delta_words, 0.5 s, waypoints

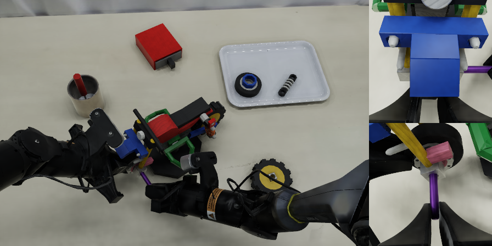R -34 663 206, -81 49 32, 58 71 39, 8. L -105 645 254, 47 84 29, 55 -2 -84, 18. Camera 737, 3 88 47, 100 -4 0

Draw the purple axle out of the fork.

R right 3 down 2 near 5 tipaway 0 close 8 L left 1 up 1 away 1 tipaway 1 close 2
